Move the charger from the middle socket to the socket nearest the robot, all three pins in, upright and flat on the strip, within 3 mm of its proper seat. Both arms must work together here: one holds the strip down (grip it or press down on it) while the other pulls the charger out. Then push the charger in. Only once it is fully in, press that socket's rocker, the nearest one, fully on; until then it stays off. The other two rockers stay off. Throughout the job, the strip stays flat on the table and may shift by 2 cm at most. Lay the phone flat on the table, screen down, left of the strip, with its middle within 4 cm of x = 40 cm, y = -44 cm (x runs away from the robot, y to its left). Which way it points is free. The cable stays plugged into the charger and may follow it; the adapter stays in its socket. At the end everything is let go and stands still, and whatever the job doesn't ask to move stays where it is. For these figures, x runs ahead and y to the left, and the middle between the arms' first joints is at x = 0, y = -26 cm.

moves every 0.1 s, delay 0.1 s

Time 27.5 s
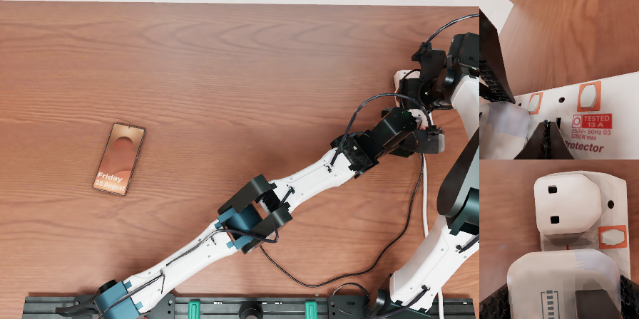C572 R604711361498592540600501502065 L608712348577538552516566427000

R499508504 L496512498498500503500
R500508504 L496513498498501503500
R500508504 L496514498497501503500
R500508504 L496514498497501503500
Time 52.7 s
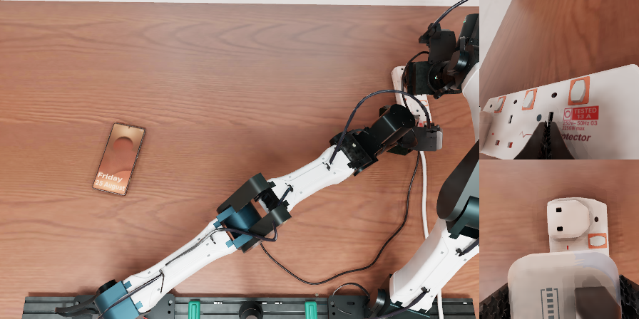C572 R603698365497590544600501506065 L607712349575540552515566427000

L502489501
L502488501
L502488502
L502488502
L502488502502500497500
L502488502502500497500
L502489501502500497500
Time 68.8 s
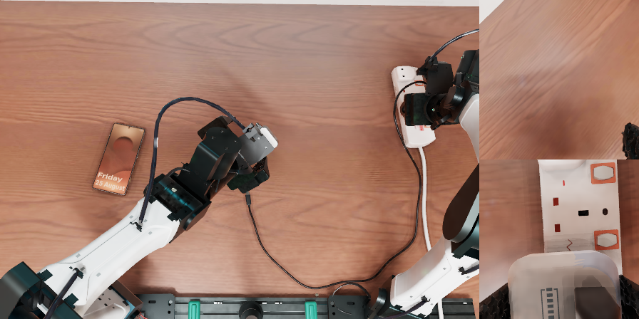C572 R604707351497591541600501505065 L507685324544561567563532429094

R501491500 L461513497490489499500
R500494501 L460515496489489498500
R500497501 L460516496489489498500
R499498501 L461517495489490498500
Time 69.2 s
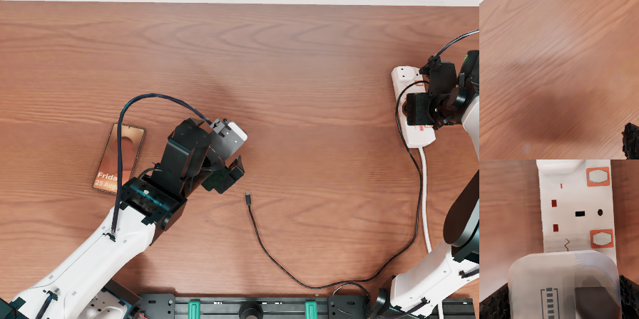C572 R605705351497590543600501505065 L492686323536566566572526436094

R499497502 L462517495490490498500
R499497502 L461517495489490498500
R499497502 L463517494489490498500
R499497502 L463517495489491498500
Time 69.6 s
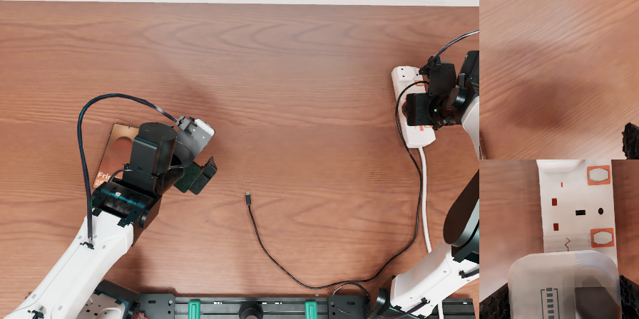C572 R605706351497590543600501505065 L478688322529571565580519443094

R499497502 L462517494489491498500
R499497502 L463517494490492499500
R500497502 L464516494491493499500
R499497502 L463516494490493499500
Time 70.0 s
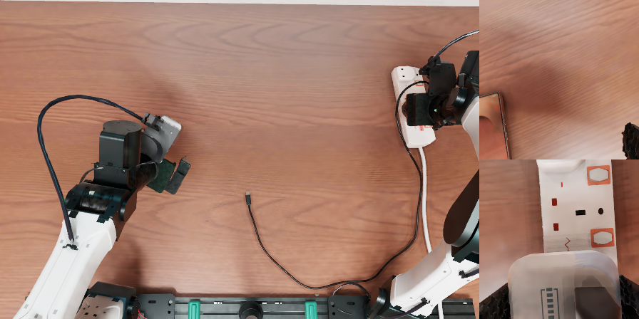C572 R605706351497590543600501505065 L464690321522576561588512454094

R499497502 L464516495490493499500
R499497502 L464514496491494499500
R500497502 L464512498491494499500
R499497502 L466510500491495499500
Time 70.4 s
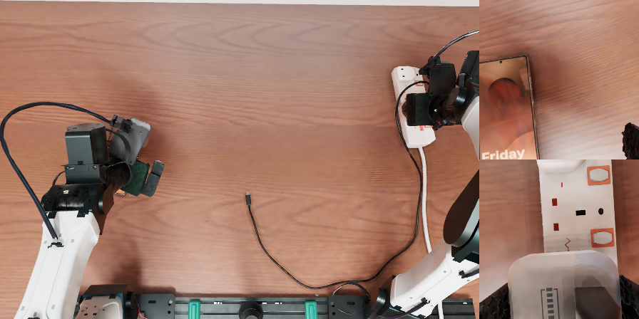C572 R605705351497590543600501505065 L450694318516581556593507464094

R500498502 L477506503494498499500
R500498502 L481506504495499499500
R500498502 L483506503496498499500
R500498502 L482507503495498499500
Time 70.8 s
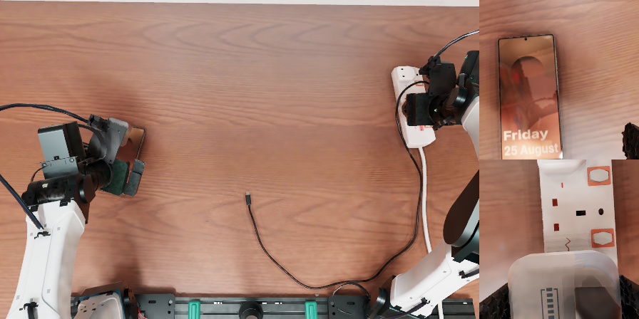C572 R604705351497590543600501505065 L441696317513584552595504470094

R500498502 L485506502495498499500
R500498502 L487506503496499499500
R500498502 L489505503496499499500
R500498502 L490506503496499499500
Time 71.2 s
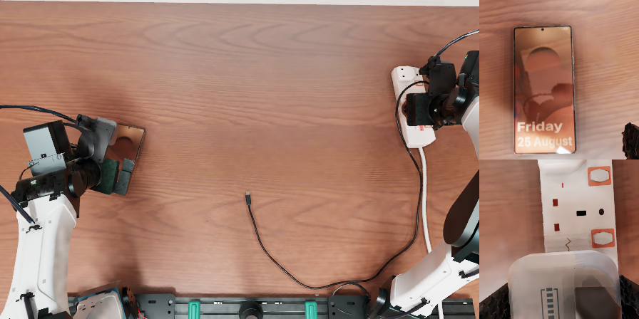C572 R604705351497590543600501505065 L437696316511586550596503473094

R500498501 L490506503496499499500
R500498501 L490506503496499499500
R500498501 L491506503497500499500
L494505503
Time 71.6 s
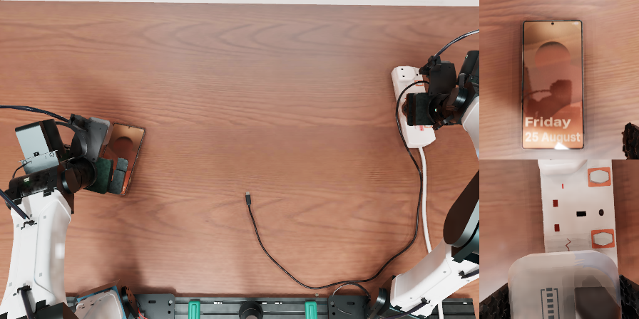C572 R604705351497590543600501505065 L434697316510587549597502476094

L496505503
L498505504
L498505504497501499500
L498505504
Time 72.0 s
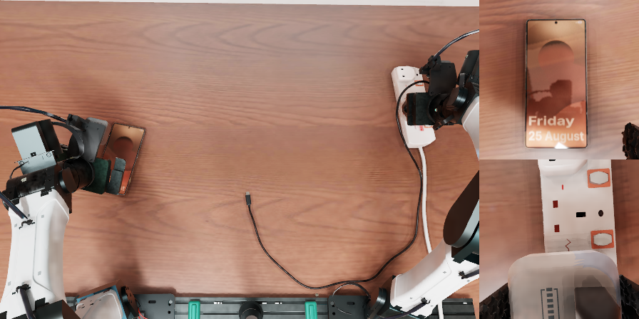C572 R604705351497590543600501505065 L433697316510587549597502476094

L498505503
L498505503
L499505503
L498505503
L498505503
L498505503
L498505503
L498505503
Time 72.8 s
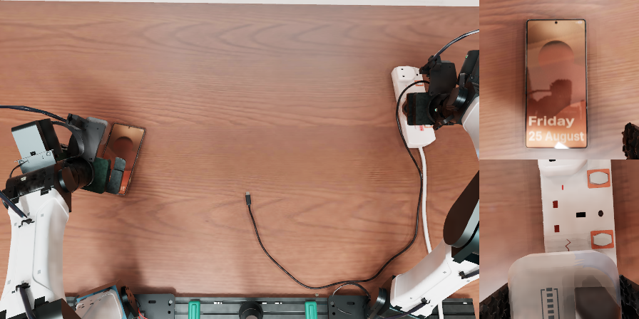C572 R604705351497590543600501505065 L433697316511587548597502475094

L499504502
L499502501
hold
hold
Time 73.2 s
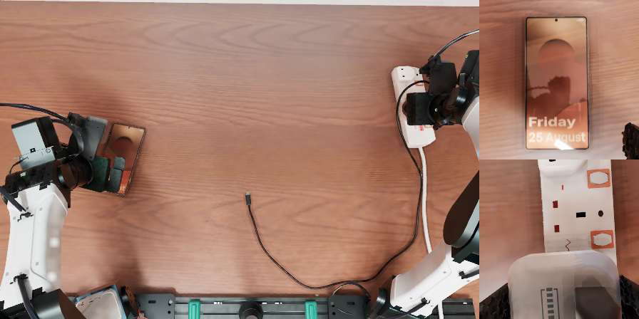C572 R604705351497590543600501505065 L433698317511588547597501475094

hold
hold
hold
hold
hold
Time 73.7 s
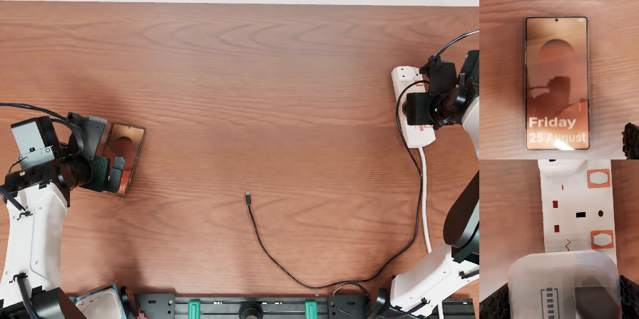C572 R604705351497590543600501505065 L432698317511588547597501475094

hold
R500500501
R500501501
R500502501
R499504500499500501500
R499505499
R499506499
R499508498497500501500
R500509497496500501500
R499509499497500501500
R499509501498500501500
R499510500
R500512499497500501500
R500512499497500501500
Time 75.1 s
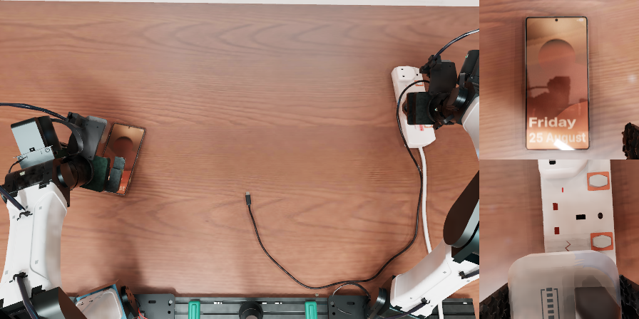C572 R604705351497590544600501505065 L432698317511588546597501475094

R500512499497500501500
R500512499497500501500
R500512499497500501500
R500512499497500501500
R499512499497500501500
R500511499497500501500
R500507499
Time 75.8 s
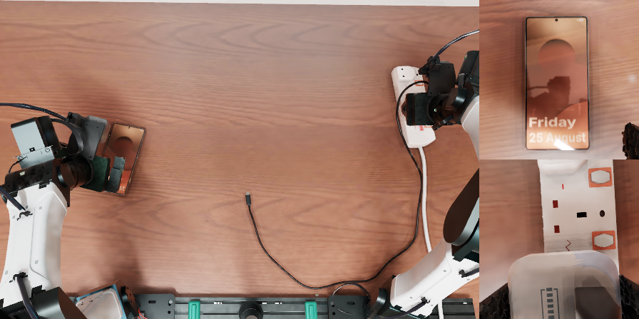C572 R604706351497590543600501505065 L432698317511588546597501475094

R500505500
R500504500
R500504500
R500503500
R500504500
R500504500
R500504500
R501504500
R501504500
R500503500
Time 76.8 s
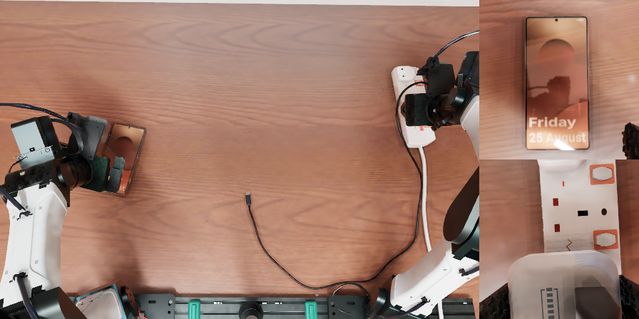C572 R604707351496590542600502505065 L432698317511588546597501475094

R500503500
R500503500
R500506499501500499500
R500510499503500499500
R500514497
R498514495
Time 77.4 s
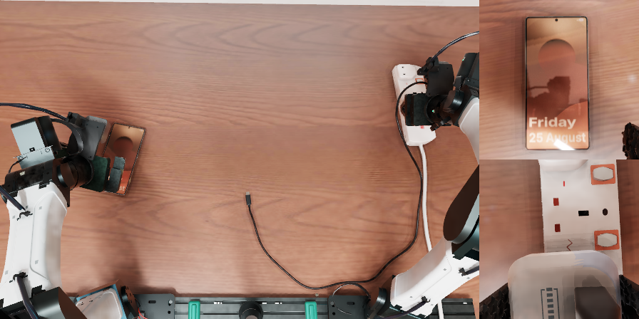C572 R605708352497589545600500505065 L432698317511588546597501475094

R497520491495500501500
R496528487492500502500
R496534485491500503500
R495540482489500503500
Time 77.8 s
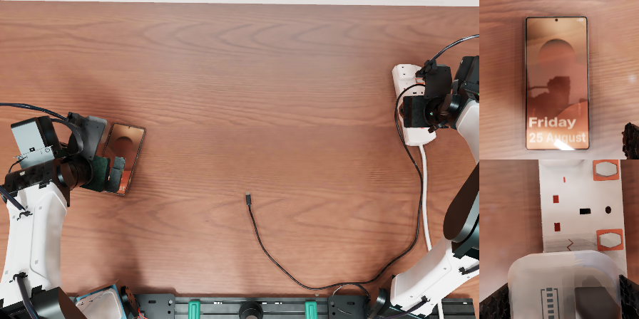C572 R605710352497589546600500505065 L432698317511588546597501475094

R497542481488501502500
R499544480487502501500
R498542476486502502500
R496542471484502503500
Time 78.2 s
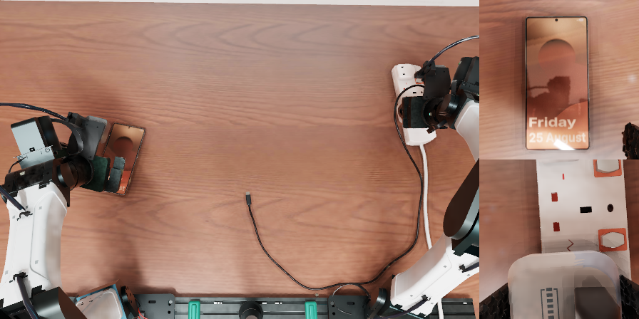C572 R605711353497589545600501506065 L432698317511588546597501475094

R492540475486500505500
R488538480489499507500
R489537482490499506500
R490537483490499506500
R494528484491500503500
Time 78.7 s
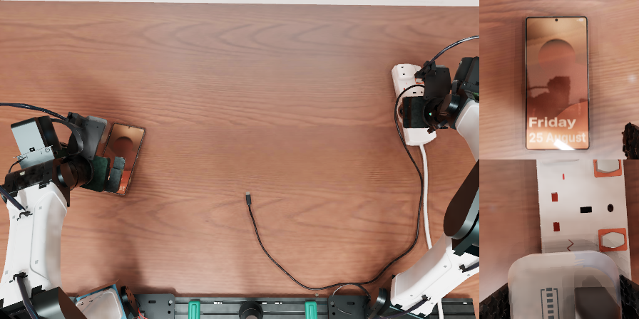C572 R605711353496589545600501506065 L432698317511588546597501475094

R497519486493501501500
R498510489496501500500
R499501493499501499500
R499502493
R499502492
R499502492
R499502492
R499502493
R499502493
R499502493
R499502493
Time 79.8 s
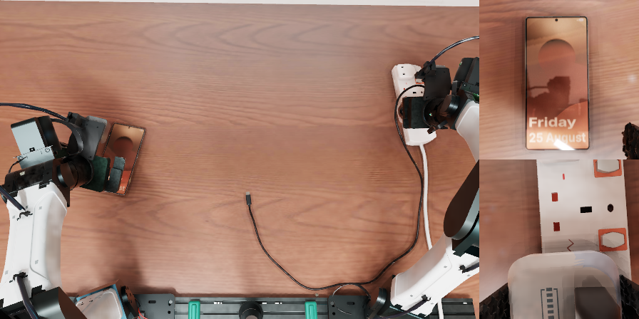C572 R605711352496589546600501506065 L432698317511588546597501475094

R499502493
R499502493
R499502495
R499502496
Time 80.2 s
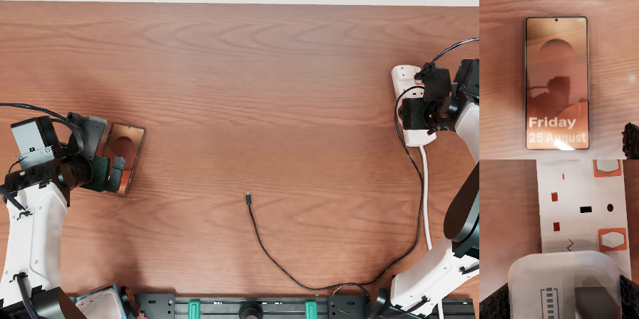C572 R605711352497589546600501506065 L432698317511588546597501475094

R500502497
R500502497
R500502497
R500502497
R500502497
R500502497
R500502497
R500501498
R500501498
R500501498
hold
R500501498
R500501498
R500501498
R500500499499500500532
R500500500500500500532
R502484509505500499517
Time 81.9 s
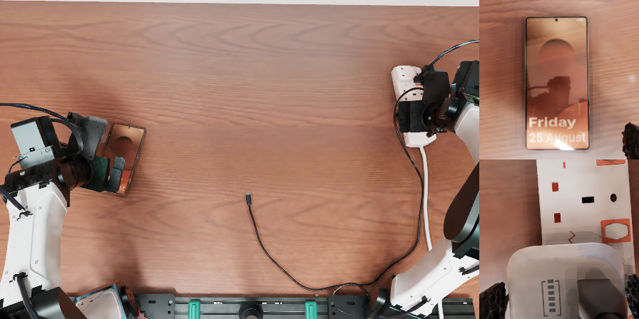C572 R604712350497590543600501505087 L432698317511588546597501475094

R504471516509499498500
R504464518510499498500
R504459518510499498500
R503462518509504498500
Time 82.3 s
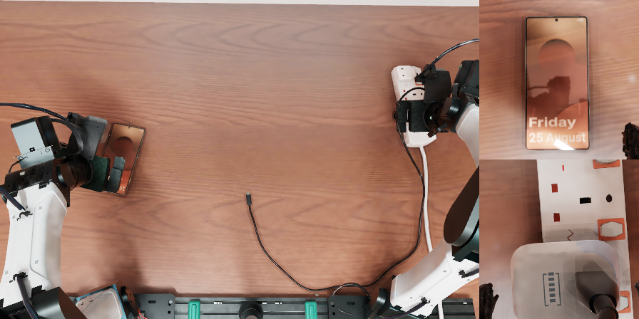C572 R604710350497590544600500505095 L432698317511588546597501475094

R502466517508508499500
R501470516506512500500
R500472516505514501500
R500477515505517501500
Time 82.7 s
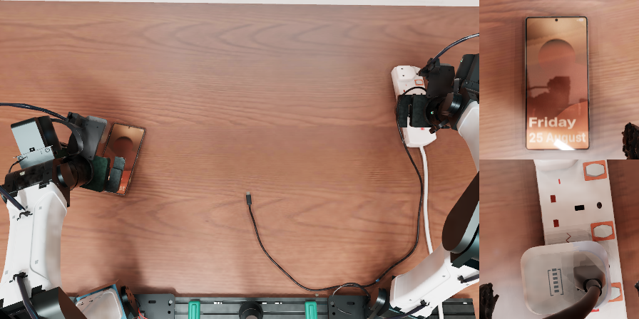C572 R604705350501590544600499498095 L432698317511588546597501475094

R499481515505520501500
R498488512503521502500
R497495509501522502500
R499499508501518502500
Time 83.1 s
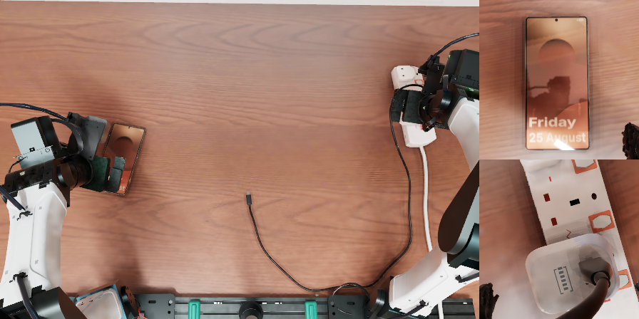C572 R602705350508591540598500481095 L432698317511588546597501475094

R501502509501515501500
R501506508500511501500
R501506508500508501500
R501509509500505502500
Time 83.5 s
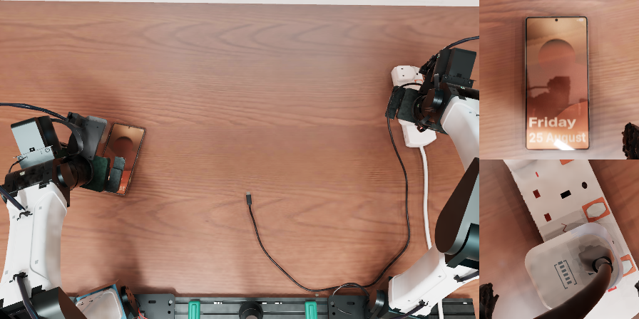C572 R602706349513592538595499468095 L432698317511588546597501475094

R501510509501504501500
R501509510501503501500
R501510510
R500513509
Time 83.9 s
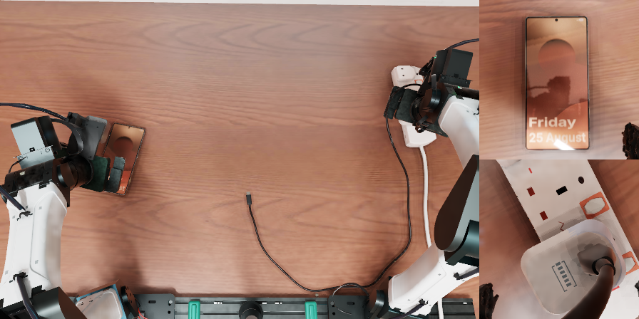C572 R602708349514592536594499465095 L432698317511588546597501475094

R500513509
R499512507
R500510507
R500508508
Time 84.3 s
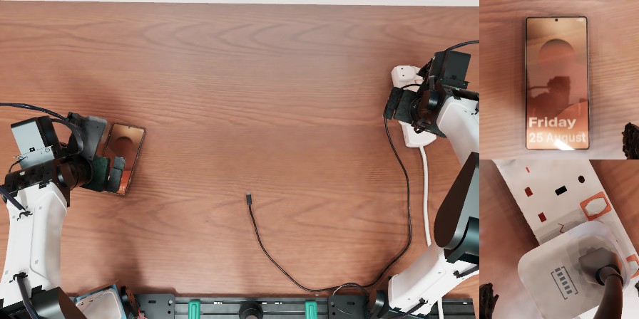C572 R602709349515592536593499464095 L432698317511588546597501475094

R500508508
R500508508
R500507508
R500507508
R500507508
R500507508
R500507508
R499505507
R499500506
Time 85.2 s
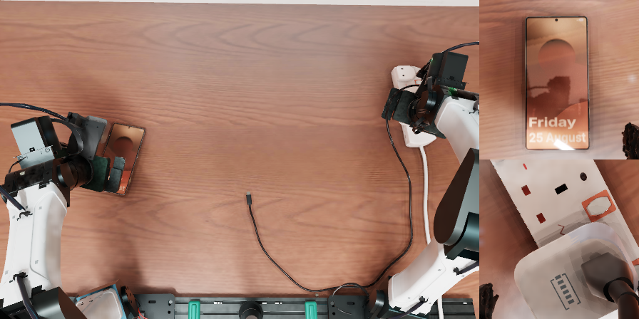C572 R602711350514592536593499464095 L432698317511588546597501475094

R500497506
R500496506
R500496506
R500496506
R500496506
R500496506
R500496505
R500496505
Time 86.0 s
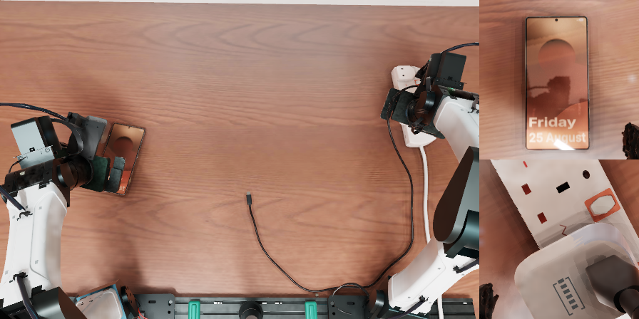C572 R602712350514592536593500463095 L432698317511588546597501475094

R500497504
R500497504
R500497503
R500497503
R500498503
R500498503
R500498503
R500498503
R500498503
R500498502
R500498502
R500498502
R500498502
R500498502
R500497503
R500497504502499500500
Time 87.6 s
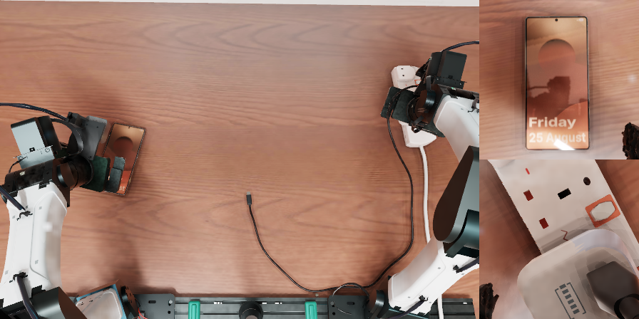C572 R602712351515592537593500463095 L432698317511588546597501475094

R500498503
hold
hold
hold
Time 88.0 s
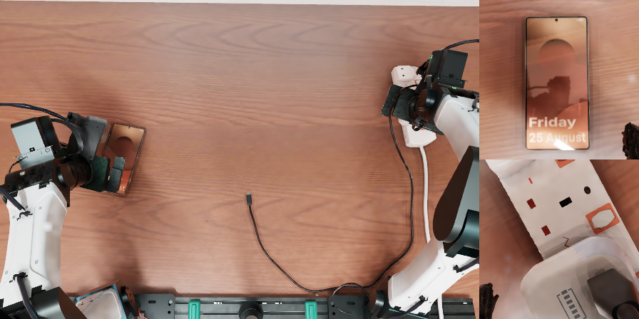C572 R602711352515591538593500463095 L432698317511588546597501475094

R499502500
R499503501
R499505500499500500500
R499508498
R499511498497500501500
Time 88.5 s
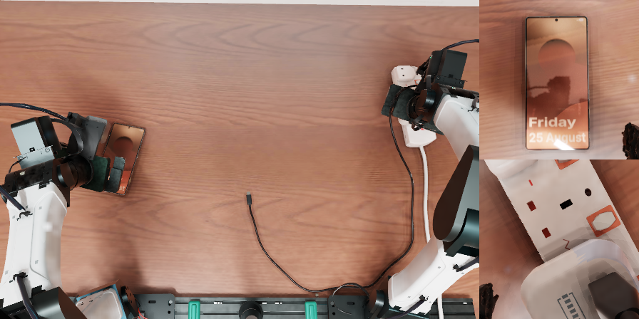C572 R602711352515591538593500463095 L432698317511588546597501475094

R498514497496500501500
R498517496496500501500
R498517495495500501500
R498519493495500502500
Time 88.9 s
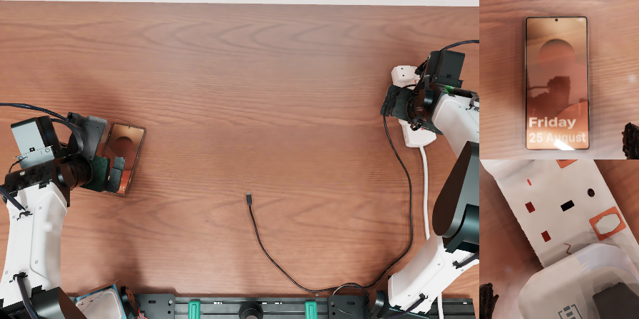C572 R602713353515591538593500463095 L432698317511588546597501475094

R497518492495500502500
R497518490494500502500
R497511489495500502500
R497505490497500502500
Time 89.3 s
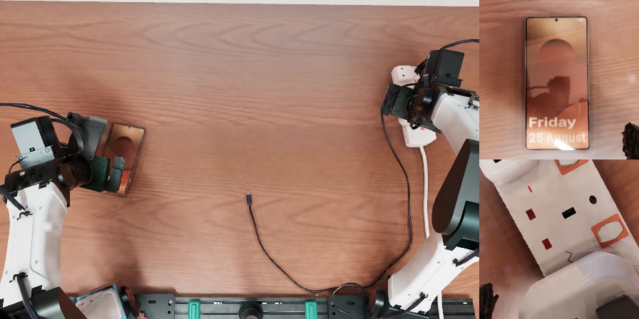C572 R603714354515591538593500464095 L432698317511588546597501475094

R497505490497500502500
R497505490496500502500
R497505490496500502500
R497505491497500502500
R497505491497500501500
R497505490496500502500
R497505490496500502500
R497505491497500502500
R497505491497500501500
R497505490496500502500
R497505490496500502500
R497505491497500502500
R497505491497500501500
R497505490496500502500
R500486501503500500500
R503466512509500498500
R503462508508495498500
R503459504507491498500
R503459495506486498500
R505459492506484498500
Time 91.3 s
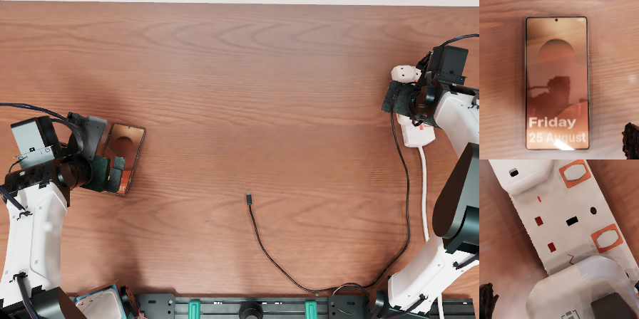C572 R602710355514590541595500468095 L432698317511588546597501475094

R509462484506482498500
R510470477504480498500
R512481469501479498500
R513489466499479498500
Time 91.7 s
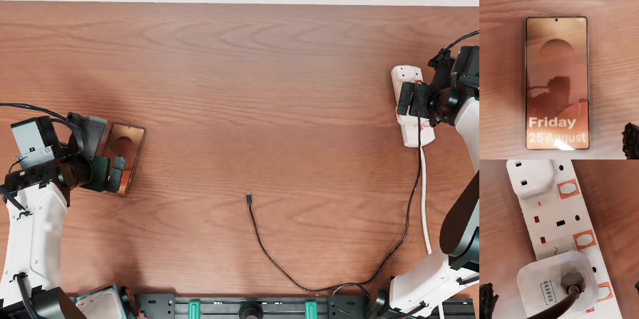C572 R606701352508588547598500483095 L432698317511588546597501475095

R516491471499482499500
R516491478499485499500
R514490485499488500500
R513487492501490499500
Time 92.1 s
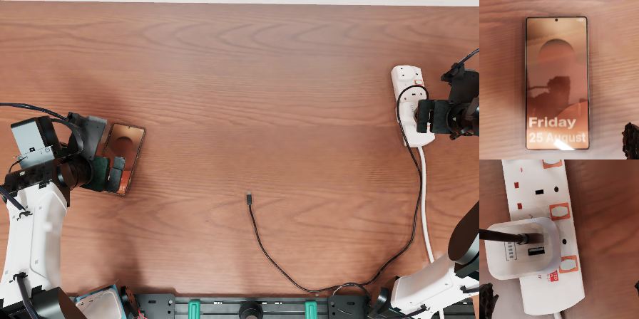C572 R613701343502590544600500497095 L432698317511588546597501475095

R513486497502492499500
R511491497501494500500
R509495496499496501500
R508498496499497501500
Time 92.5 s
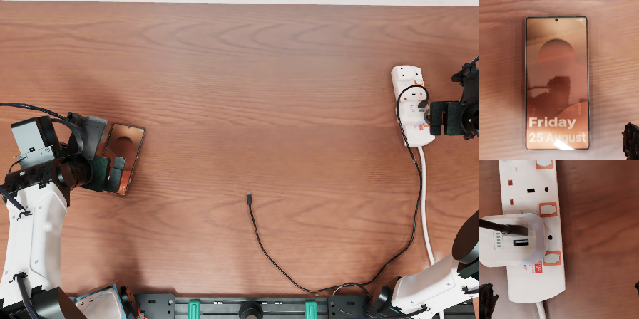C572 R617697343500589545600499503095 L432698317511588546597501475095

R509499496499497501500
R509499496498497501500
R508499496
R504499497
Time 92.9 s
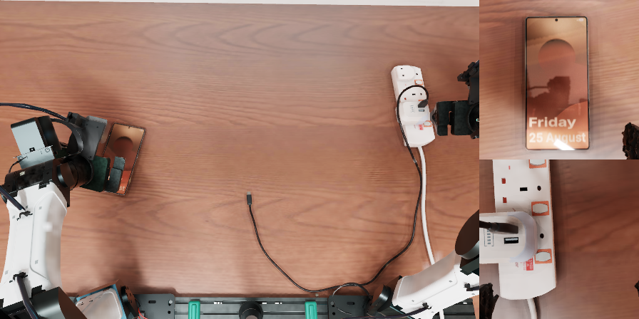C572 R619697342499590544600499505095 L432698317511588546597501475095

R502500496
R501500496
R501500496
R501500496
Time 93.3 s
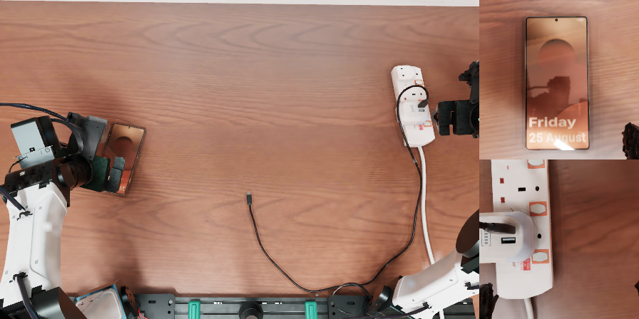C572 R620696343499590544600498506095 L432698317511588546597501475095

R501500496
R501500496
R501500496
R502500497
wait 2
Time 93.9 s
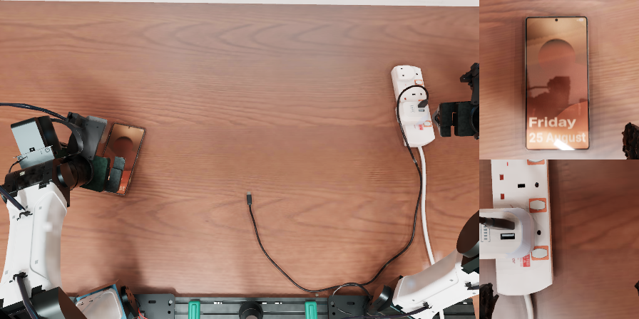C572 R620696342498590543600499506095 L432698317511588546597501475095

hold
hold
R488506499500502501500
R476511499500503501500
R468517498500505502500
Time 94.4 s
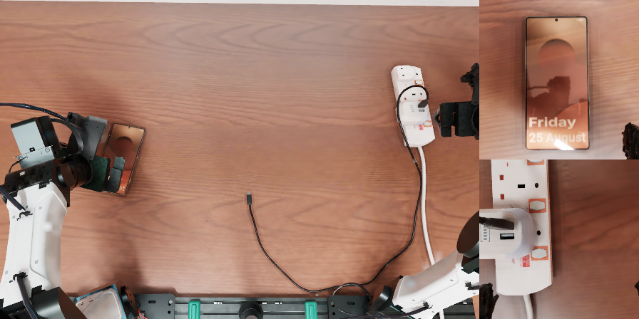C572 R620697342498590544600500506095 L432698317511588546597501475095

R462515497499507502500
R468506504500512500500
R475501510500516499500
R481500516500519499500
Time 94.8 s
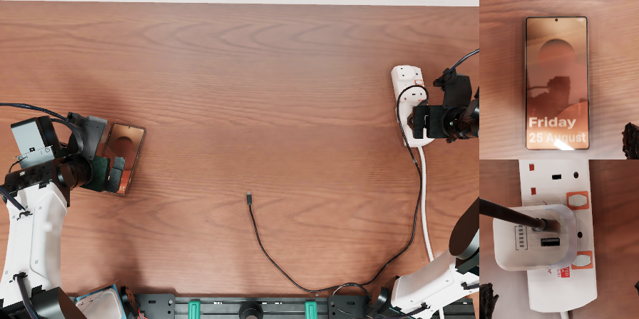C572 R608704344496591542600503503095 L432698317511588546597501475095

R487502516499521499500
R494502513500518498500
R497505513499520498500
R498506511499520498500
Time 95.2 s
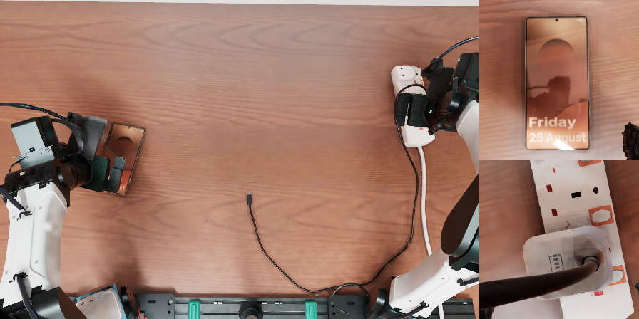C572 R603705348502591541599503488095 L432698317511588546597501475095

R498505511500518498500
R499506508500516498500
R501505507501514498500
R501506506501513498500
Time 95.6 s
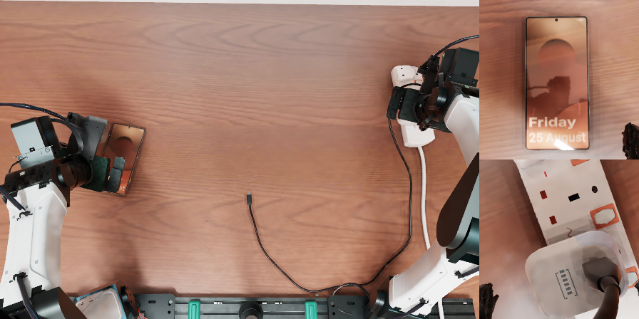C572 R601708350508592538596503474095 L432698317511588546597501475095

R501503505501510498500
R501504504501507498500
R501505504501505498500
R500506504501504497500
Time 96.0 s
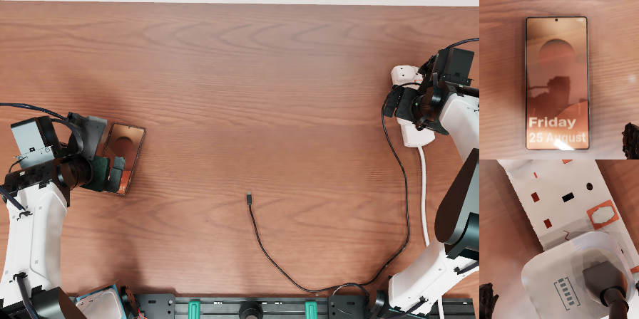C572 R602709351510592537594503466095 L432698317511588546597501475095

R500505503501504497500
R499504501500503497500
R499503500500502498500
R499503500
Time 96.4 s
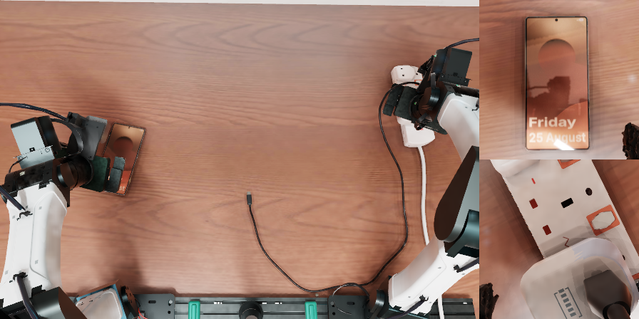C572 R602710352511592538594503465095 L432698317511588546597501475095

R499503500
R499503500
R499503500
R499502500
R499502499
R499503498
R499503498
